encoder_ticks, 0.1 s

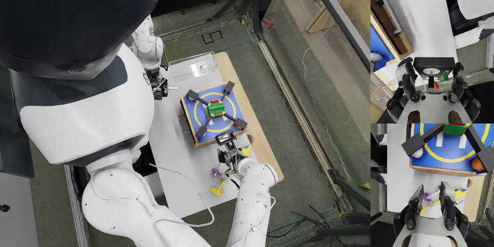R joints 7 -33 -38 -95 -43 -44 4, 339 -186 192, -12 60 -79, 99 10 -7, 39. L joints 1 -29 44 -133 60 -19 -35, 141 162 179, -11 -31 -95, -93 36 -1, 94. Camera 145 -257 1072, 8 25 -96, 95 -32 0
2132,1675,1621,973,1560,1549,2092,39,2063,1717,2549,531,2732,1830,1646,94

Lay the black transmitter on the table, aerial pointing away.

2148,1672,1590,970,1656,1589,2181,40,2124,1662,2536,555,2698,1907,1549,53
